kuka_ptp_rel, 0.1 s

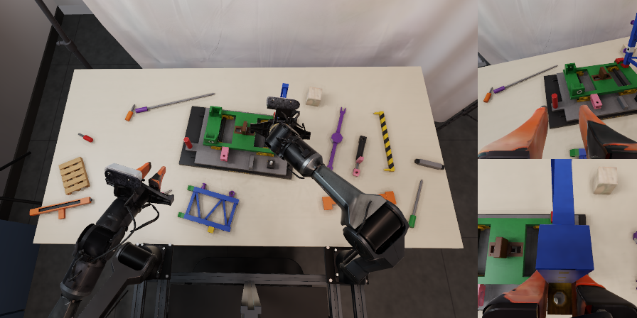R joints 41 100 -80 -27 54 62, 375 -93 200, 54 -7 -84, -15 -99 -1, 18. L joints -15 36 -36 8 36 -9, 213 232 294, 84 -25 -49, -30 -95 -1, 28. Camera 2 -3 980, 33 3 -94, 2 -100 -3

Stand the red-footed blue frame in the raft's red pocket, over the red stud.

R: PTP_REL {A1 -0.23, A2 0.20, A3 -0.24, A4 -0.05, A5 -0.28, A6 -0.30}
R: GRIP(0.0)
L: PTP_REL {A1 0.05, A2 0.00, A3 0.00, A4 -0.11, A5 -0.04, A6 0.05}
L: GRIP(29.1)
